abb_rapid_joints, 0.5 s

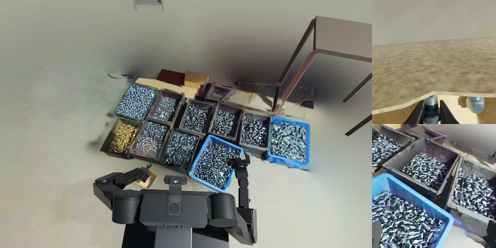R joints 9 28 -12 -104 -14 11 28, 423 -378 336, 93 -1 -36, 9 -96 27, 99. L joints 28 -38 -79 62 54 2 -33, 342 279 22, 17 -10 -98, -56 -83 -1, 15. Camera -160 -41 1577, 55 1 -84, 4 -100 1
T_ROB_R: MoveAbsJ [8.6,27.6,-11.7,-103.9,-14.5,11.4,28.0], vmax, fine, tool0;
T_ROB_R: g_MoveTo 99.4;
T_ROB_L: MoveAbsJ [28.0,-37.8,-79.5,62.3,54.5,1.6,-32.8], vmax, fine, tool0;
T_ROB_L: g_MoveTo 14.7;

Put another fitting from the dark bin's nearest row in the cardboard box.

T_ROB_L: MoveAbsJ [28.0,-37.7,-79.5,62.3,54.5,1.6,-32.8], vmax, fine, tool0;
T_ROB_L: g_MoveTo 26.2;
